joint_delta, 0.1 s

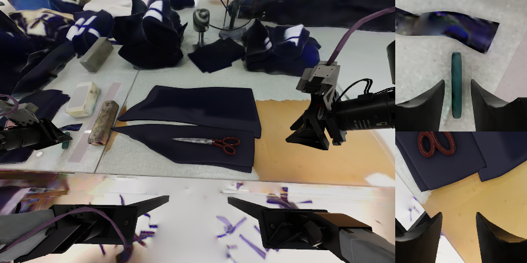R joints 1 69 64 -63 -27 -49, 240 -253 178, 31 47 -83, 82 -58 -2, 43. L joints 50 100 51 -5 18 23, 277 578 20, 59 22 -78, 36 -93 1, 33. Camera 104 1 451, 44 1 -90, 2 -100 -1

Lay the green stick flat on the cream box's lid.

R500500500500500500501 L502501502500499498494
